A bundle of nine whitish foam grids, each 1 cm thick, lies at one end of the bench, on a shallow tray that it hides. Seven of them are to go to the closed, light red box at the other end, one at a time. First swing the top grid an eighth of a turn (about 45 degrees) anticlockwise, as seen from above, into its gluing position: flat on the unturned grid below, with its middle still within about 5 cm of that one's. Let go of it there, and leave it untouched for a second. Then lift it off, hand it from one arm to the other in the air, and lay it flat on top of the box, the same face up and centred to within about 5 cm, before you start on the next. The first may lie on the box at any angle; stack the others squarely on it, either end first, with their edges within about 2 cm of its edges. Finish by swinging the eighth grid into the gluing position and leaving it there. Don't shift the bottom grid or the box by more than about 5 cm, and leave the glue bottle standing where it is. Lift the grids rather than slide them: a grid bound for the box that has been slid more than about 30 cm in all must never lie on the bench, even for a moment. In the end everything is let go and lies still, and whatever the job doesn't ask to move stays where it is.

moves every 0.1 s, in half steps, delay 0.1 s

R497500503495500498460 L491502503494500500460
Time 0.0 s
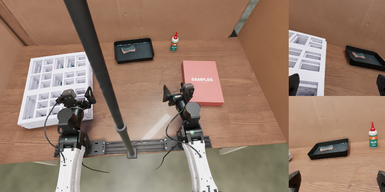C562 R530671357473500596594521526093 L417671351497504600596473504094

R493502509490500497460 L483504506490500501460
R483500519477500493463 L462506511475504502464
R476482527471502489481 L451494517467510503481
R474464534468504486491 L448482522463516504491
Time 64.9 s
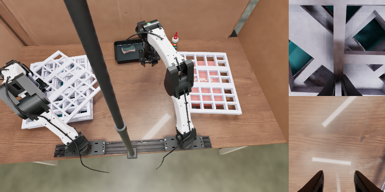C562 R501678391500600506600500509038 L355701356495600503560500580009

L502486499
L502472499
L508462504501502502493
L514458510503506503493
L541460520503512503493
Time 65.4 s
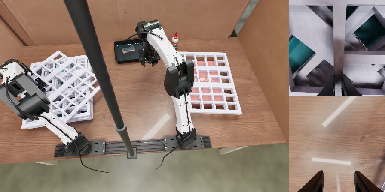C562 R501678391500600506600500509038 L356698355497600501560501580009

L565460528506518504493
L579460532508522506493
L585466526506520504493
L588478516503520501493
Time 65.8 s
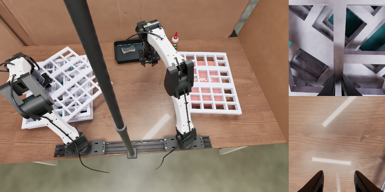C562 R501678391500600506600500509038 L365694361495600503568501573009

L591486511500520500493
L590486509500518500493
L589482512502518499493
L587480512502518499493
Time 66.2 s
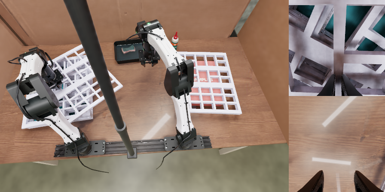C562 R501678391500600506600500509038 L380692366496600504577501564009

L588482510502518499493
L588482510502518499493
L588482510502518499493
L586480510500518500493
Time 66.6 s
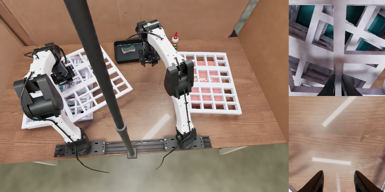C562 R501678391500600506600500509038 L394691370497600504584501554009

L583478514503518501493
L581474521505518502493
L579472528507518502493
L579474528506518500493
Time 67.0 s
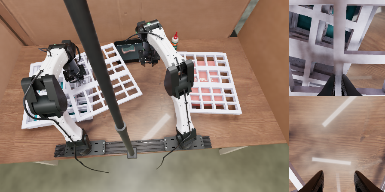C562 R501678391500600506600500509038 L411689373497600504591501542009

L579482528504518501493
L579490526502518499493
L581494525500520500493
L581494525500520500493
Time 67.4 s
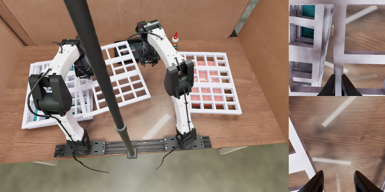C562 R501678391500600506600500509039 L423687377498600505595501532009

L581494527500520500493
L579494526502518499493
L571496522502516499493
L554496515502512499493
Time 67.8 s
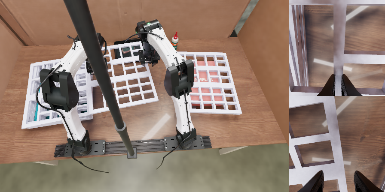C562 R501678391500600506600500509039 L436686382498600505598501520009

L544496512500510500493
L538496512500510500493
L536496513502508499493
L532498508502508499493
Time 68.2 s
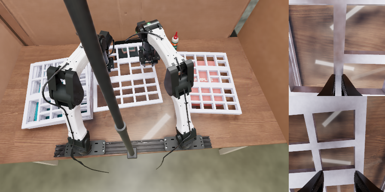C562 R501678391500600506600500509039 L444686384499600506599500514009

L527498505500506500493
L523496505500506500493
L516498505
L516498503
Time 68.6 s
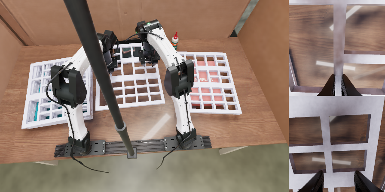C562 R501678391500600506600500509039 L448686385499600506599500511009

L518498504500504500493
L521498505500506500493
L518498504
L511498501
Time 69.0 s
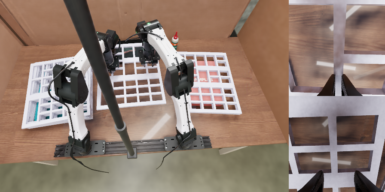C562 R501678391500600506600500509039 L450686386499600506600500509009

L506496500
L506496500
L504496501
L504498501
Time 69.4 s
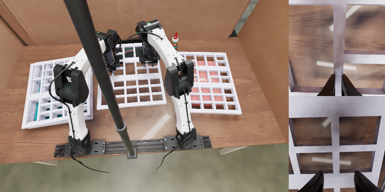C562 R501678391500600506600500509039 L450686386499600506600500509009

L504500499
hold
hold
hold
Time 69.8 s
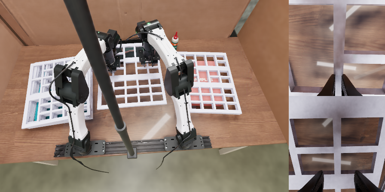C562 R501678391500600506600500509039 L451686386499600506600500508009

hold
R501514496
R502524493
R502530489
R501510491
R500498494
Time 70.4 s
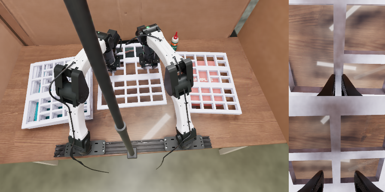C562 R501685389502600502600498509039 L451686386499600506600500508009

R501492497508500504500
R501492497508500504500
R501490497508500504500
R501488497508500504500
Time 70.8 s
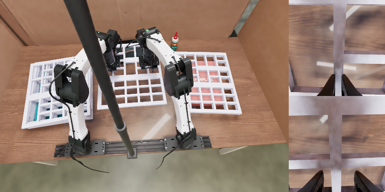C562 R501688389502600501600498509039 L451686386499600506600500508009

R501484497508500504500
R499478498508500506500
R499474498510500505500
R499474498510500505500
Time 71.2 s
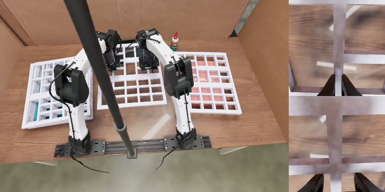C562 R501690389502600501600498509039 L451686386499600506600500508009

R499472498508500504500
R499474498508500504500
R500478500508500504500
R499486498
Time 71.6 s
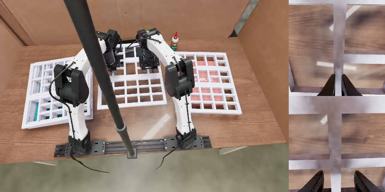C562 R501687389501600504600499509039 L451686386499600506600500508009

R500496500
hold
R500506500
R500506500
R500504500
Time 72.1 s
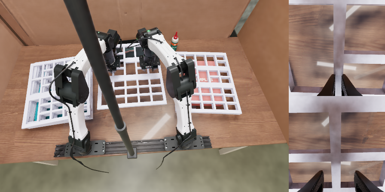C562 R501686389500600506600499509039 L451686386499600506600500508009

hold
hold
R500502500498500501462
R500504500498500501462
R500502500498500501487
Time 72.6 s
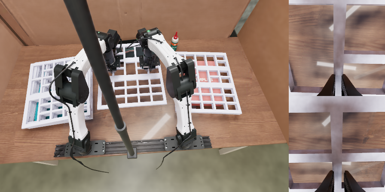C562 R501686389499600505600500509011 L451686386499600506600500508009

R504502501499502498492
R505502502499502498492
R504502501499500498492
R504502501
R504502501
R503502501 L500500500500500500527
R503502501 L500500500500500500527
L500500500500500500518
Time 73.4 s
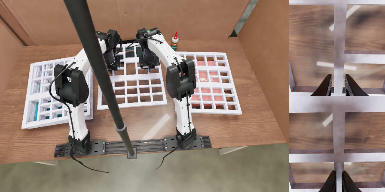C562 R501686389500600506600500509009 L451686386499600506600500508034

hold
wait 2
L500484500
L500468500
L502452506
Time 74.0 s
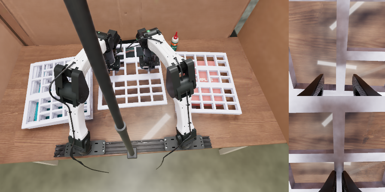C562 R501686389500600506600500509009 L451686385499600504600501508035

L505444515506500498500
R509500501 L496460512
R520498502 L485478512
R546500497500502500492 L459490504
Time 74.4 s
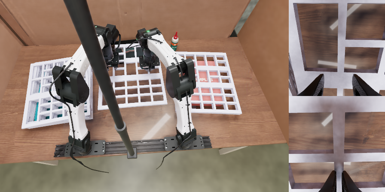C562 R501687389500600505600499509009 L450678385499600505600501507035

R572500494 L434492499
R588494493 L415492493504498499500
R589480495508500504492 L414486490
R585476496510498505492 L418478488508502497500
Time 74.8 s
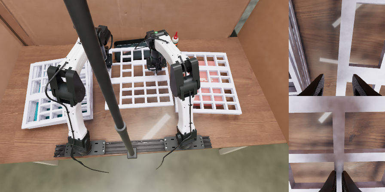C562 R513691389502600501600498505009 L440680384498600502600502509035

R585482494508498504492 L420480488506502498500
R584488492505496502492 L420486488506502498500
R583490490505496502492 L420492489506504498500
R581490491508496504492 L420494488505504496500
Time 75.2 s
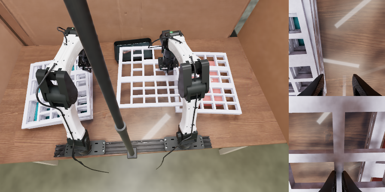C562 R528691388502600501600498503009 L425679382497600503599502511035

R580490492508496504492 L421496487505504496500
R580490492508496504492 L421500487507504495500
R580492492508494504492 L423502486508504497500
R580494492508494504492 L423506486507504495500
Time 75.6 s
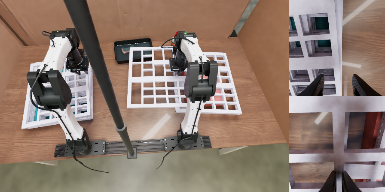C562 R545692388502600502600498500009 L408682380497600503599503512035

R578494492508494504492 L426506488505504496500
R578494492508494504492 L426510488505504496500
R578494492506496504492 L427512489505506496500
R578498492506496504492 L426518488505506496500
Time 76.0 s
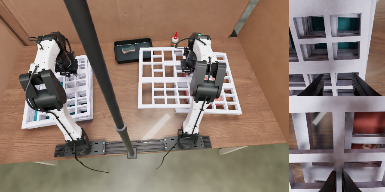C562 R560693387502600502600498499009 L394684378496600503599503513035

R576500495506496504492 L425522490504506494500
R546500499506494504492 L455518492502506495500
R547504503505494502492 L454524495500504494500
R557508506506494504492 L447530495500504494500
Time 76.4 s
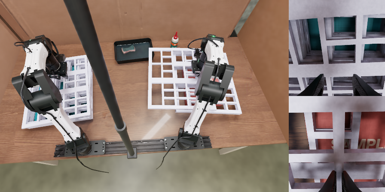C562 R570693385501600503600499498009 L384686376496600505599504512035

R545506508506496504492 L456526496500502494500
R556502508505496502492 L448524497502502495500
R563498512507496502492 L441522499504502494500
R575500510507496502492 L425524498504502494500
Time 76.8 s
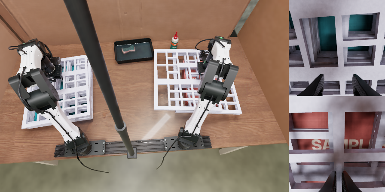C562 R580695385501600503600499498009 L374690373497600503599503512035

R585504502 L417522499505502496500
R584502503505498502492 L415512506508502497500
R580500504505496502492 L417506510508504499500
R550498504503496503492 L444502511508504497500
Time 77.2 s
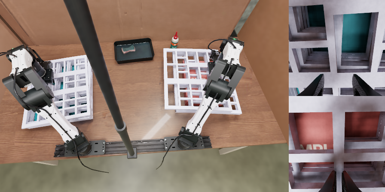C562 R596697385501600504600499495009 L360694371497600503599502514035

R542498505503496503492 L452502508508504497500
R540496505504496505492 L455498509508504497500
R544496506505496502492 L451498506507502495500
R537498502505498502492 L461500505505500496500
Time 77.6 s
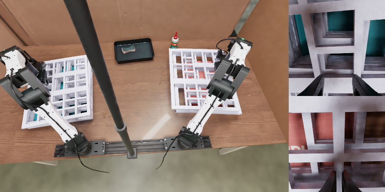C562 R603697385501600504600499496009 L353695371497600503599503513035

R526502502505498502492 L471500508505500496500
R518504504503498503492 L476498510506500498500
R515504506 L480496509508500497500
R510508505 L486496507508500497500
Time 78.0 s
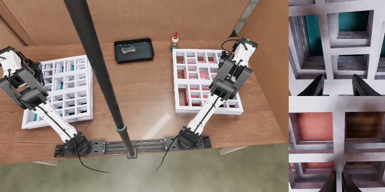C562 R608698385501600504600499496009 L348695370497600503599503512035

R503510503505498502492 L491496510507500495500
R501512502503498503492 L494496513505500496500
R498518501 L496498512505500496500
R495524498 L495498510506498498500
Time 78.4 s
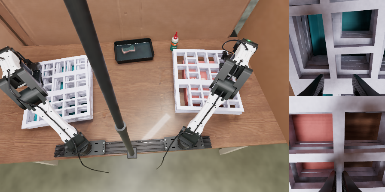C562 R609699385501600504600499496009 L347695370497600503599502512035

R495524498 L498498507506498498500
R494518494500500506492 L498498505
R494514496 L499498504
R495512498 L499498503
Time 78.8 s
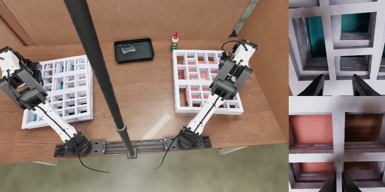C562 R608700385501600504600499496009 L347695371499600505599501512035

R495512498
R495512498
R497510497
R497506499
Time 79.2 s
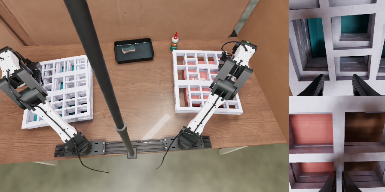C562 R608701385500600505600500496009 L347695371499600505599500512035

R497504499
hold
hold
hold
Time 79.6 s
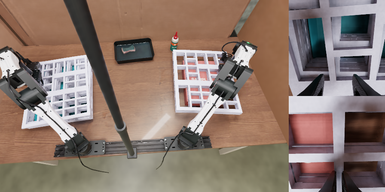C562 R608702385499600505600501496009 L347695371499600505599500512035

hold
R497500499500498500531
R497500499500498500531
R500498500500500500520
R503494503
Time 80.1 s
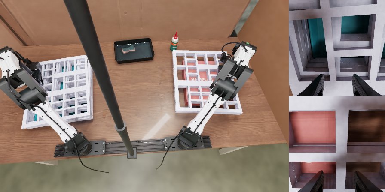C562 R607702384498600505600502497038 L347695371499600505599501512035

R503494503
R505494502
R505478502 L492506488500492500500
R503464503 L484510478500484500500
R506450506 L490518476497486499500
R506450506 L500518481497492497500
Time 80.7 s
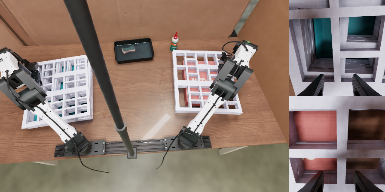C562 R607699384498600504600502497038 L344696369498600506598501518035

R506458506 L507512491
R506474504 L509516495
R506484504 L509520495
R505490502 L510522492
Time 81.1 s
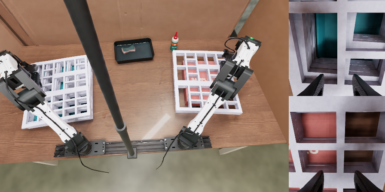C562 R608695385498600505600502497038 L344698369498600506598501519035

R505490502 L510522492
R505490502 L510520492
R505492502 L510520492
R503496501 L510518492
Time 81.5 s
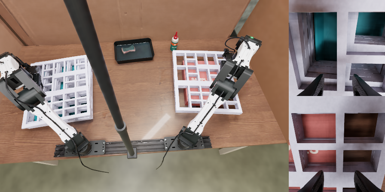C562 R608694385499600506600501497038 L344701369498600507598501519035

L510514492
L510508492
L509508495
L509506495
